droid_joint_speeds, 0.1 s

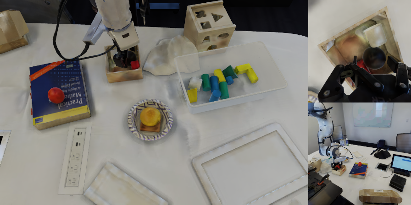R joints -11 44 8 -134 -26 171 -50, 432 37 45, -10 4 -99, -94 33 11, 74. Camera 986 145 749, -46 -1 -89, -1 100 -1

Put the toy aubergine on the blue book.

[0.04, 0.07, -0.04, 0.03, 0.00, 0.04, 0.02, 0.15]
